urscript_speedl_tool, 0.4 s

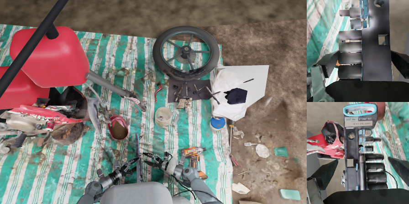R -86 1319 284, -92 12 38, 2 97 -26, 101. L -108 1314 255, 82 13 55, -2 -96 26, 94. Camera 1485, -2 90 44, 100 2 0

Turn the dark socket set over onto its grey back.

speedl(in_tool([-0.012, 0.006, 0.019, 0.00, 0.03, 0.03]), a=5) # right
rq_move(0) # right
speedl(in_tool([0.000, 0.000, 0.000, 0.00, 0.00, 0.00]), a=5) # left
rq_move(123) # left
